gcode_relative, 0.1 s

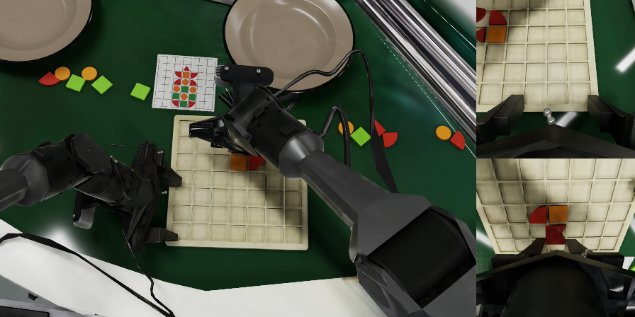R 350 -7 50, 27 4 -96, -9 100 1, 24. L 229 89 21, 7 -51 -86, -100 -10 -3, 76. Camera -7 -1 865, 37 0 -93, 12 -99 5

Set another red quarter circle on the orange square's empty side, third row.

T1 G91 G1 X-3.1 Y6.7 Z-0.6 A0.5 B-0.6 C0.2 S11.2
T2 G91 G1 X0.0 Y0.0 Z0.0 A0.0 B0.0 C0.0 S76.4
